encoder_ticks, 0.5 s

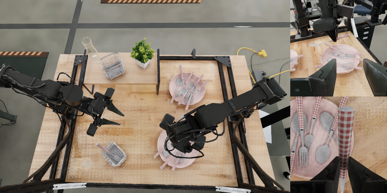R joints 25 101 90 -65 2 -38, -148 -108 173, -6 25 -97, 48 86 19, 9. L joints -18 58 49 -13 0 0, -111 123 289, -29 -88 -37, -95 31 0, 33. Camera -271 9 910, 38 3 -92, 2 -100 -2
2338,3200,3074,1311,2071,1610,9,1843,2712,2605,1900,2053,2043,33

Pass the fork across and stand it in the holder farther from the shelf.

2126,3086,3087,1479,2070,1910,0,2059,2798,2689,2029,2069,2044,34
